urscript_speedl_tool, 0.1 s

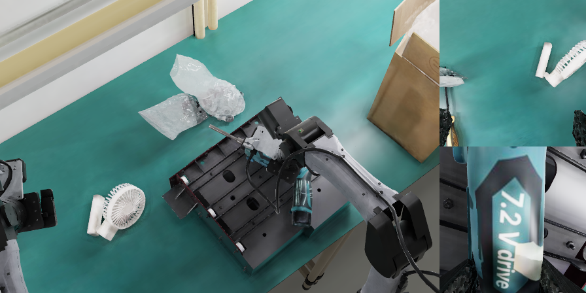R 150 1143 524, -1 97 24, 48 -21 85, 43. L -370 980 352, -8 90 42, 98 0 19, 94. Camera 1273, 0 90 45, 100 0 0

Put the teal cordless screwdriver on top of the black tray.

speedl(in_tool([-0.002, -0.002, 0.003, 0.00, -0.05, -0.01]), a=5) # right
rq_move(255) # right
speedl(in_tool([0.000, 0.000, 0.000, 0.00, 0.00, 0.00]), a=5) # left
rq_move(0) # left
